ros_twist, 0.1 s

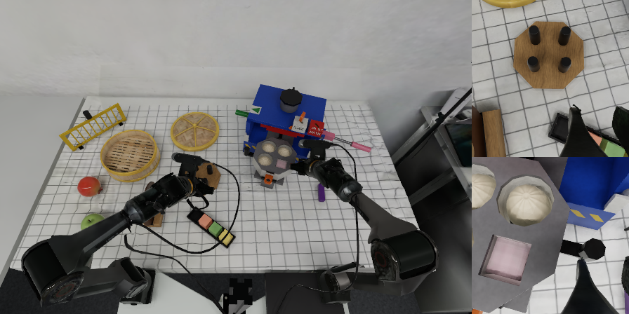R 358 -245 151, 57 -3 -82, -5 -100 0, 31. L 262 133 191, 50 -10 -86, -21 -98 -1, 31. Camera -104 22 910, 55 -2 -84, 0 -100 2

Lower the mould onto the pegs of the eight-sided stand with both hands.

right_twist: {linear: {x: 0.000, y: 0.000, z: 0.000}, angular: {x: 0.00, y: 0.00, z: 0.00}}
right_gripper: {position: 0.032}
left_twist: {linear: {x: 0.204, y: -0.205, z: -0.045}, angular: {x: 0.02, y: 0.02, z: -0.14}}
left_gripper: {position: 0.032}
